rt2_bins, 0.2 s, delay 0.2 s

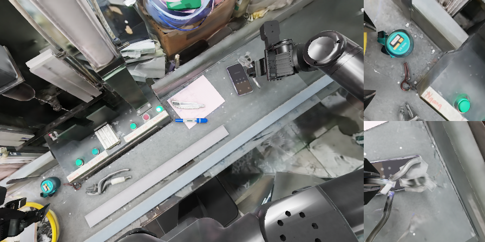R 314 -564 108, 25 -12 -96, -42 -91 0, 11. L 340 352 118, 18 -19 -97, -72 -69 0, 78. Camera 199 -150 759, 16 -11 -98, -55 -83 0

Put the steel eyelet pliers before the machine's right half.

0 102 183 133 129 139 177 255 128 128 128 128 128 128 68
